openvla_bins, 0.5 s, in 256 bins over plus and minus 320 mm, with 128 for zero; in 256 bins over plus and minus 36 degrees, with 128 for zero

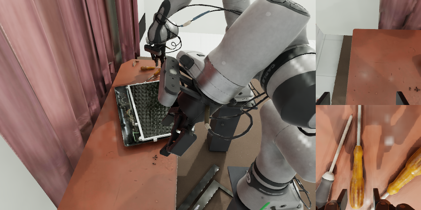R 11 -269 1445, -1 74 67, -81 -40 42, 39. L 14 81 506, -50 64 58, 6 -64 76, 89. Camera 811, 0 -75 -67

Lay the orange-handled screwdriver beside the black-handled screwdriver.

128 102 105 128 129 128 112 128 128 128 128 128 128 255
